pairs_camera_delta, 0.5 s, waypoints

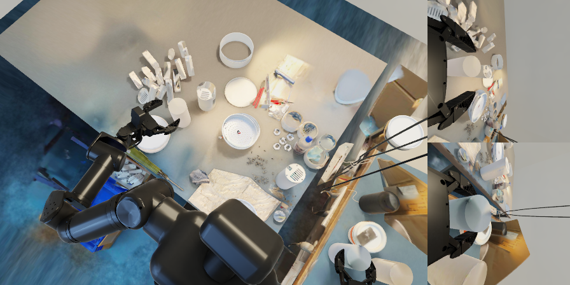R 545 429 1057, 26 -76 59, 96 28 -7, 90. L -174 -138 1157, 69 -51 52, 68 70 -22, 105. Camera 1280, 0 -29 -96

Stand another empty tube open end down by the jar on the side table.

R: position x=+3 y=+5 z=+11 rotation rx=+0.0 ry=+0.8 rz=-0.2 grip=-20 | L: position x=+0 y=-4 z=+65 rotation rx=+0.0 ry=-0.2 rz=-0.3
